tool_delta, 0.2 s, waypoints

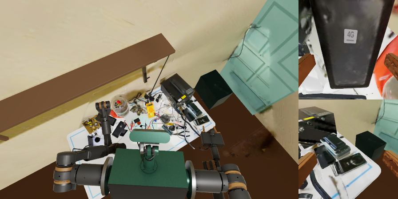R 439 1191 320, 6 35 93, 100 0 -6, 72. L -372 1325 440, -1 100 1, 41 0 91, 72. Camera 1367, -1 91 42, 100 1 0

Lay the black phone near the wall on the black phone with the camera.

R500500500500500500499 L499500505500501501500
